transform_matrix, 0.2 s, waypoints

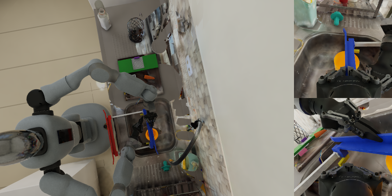R 521 18 -29, 50 76 -42, 56 -65 -52, 0. L 570 -68 24, -6 -76 -64, -100 0 10, 7. Camera 537 16 1456, 3 9 -100, 98 -19 1
right matrix: 0.663 0.558 0.499 0.521 -0.026 -0.649 0.761 0.018 0.748 -0.518 -0.416 -0.029; gripper: 0.000
left matrix: 0.074 -0.995 -0.064 0.570 -0.648 0.001 -0.762 -0.068 0.758 0.098 -0.645 0.024; gripper: 0.007

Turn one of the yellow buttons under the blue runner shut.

right matrix: 0.659 0.567 0.494 0.519 -0.019 -0.644 0.765 0.034 0.752 -0.513 -0.414 -0.029
left matrix: 0.078 -0.994 -0.073 0.570 -0.643 0.006 -0.766 -0.068 0.762 0.107 -0.639 0.024; gripper: 0.000
